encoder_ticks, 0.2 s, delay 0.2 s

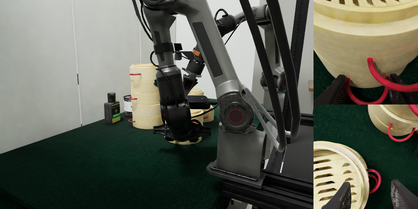R joints 60 105 -77 -17 50 43, 258 30 149, 34 16 -93, 43 -90 1, 42. L joints 9 118 -10 69 -61 13, 197 156 32, 33 -76 -56, -91 -41 1, 43. Camera -106 773 289, 53 -82 -22, -84 -54 0
2727,3246,1174,1852,2613,2536,42,2146,3392,1929,2834,1355,2197,43

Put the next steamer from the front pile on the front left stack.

2631,3167,1221,1902,2660,2449,42,2146,3389,1930,2829,1364,2202,0
